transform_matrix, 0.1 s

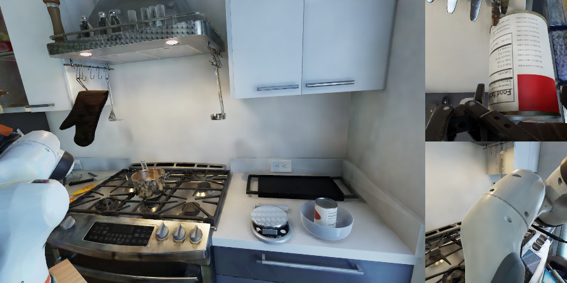R 33 887 84, -20 72 -66, -96 -28 -1, 88. Camera -2 -563 566, 75 61 -25, 61 -79 -7
matrix: 0.191 -0.960 -0.205 0.033 -0.633 -0.280 0.722 0.887 -0.751 -0.008 -0.661 0.084; gripper: 0.088

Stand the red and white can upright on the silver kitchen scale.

matrix: 0.180 -0.962 -0.204 0.032 -0.633 -0.272 0.725 0.892 -0.753 -0.002 -0.658 0.084
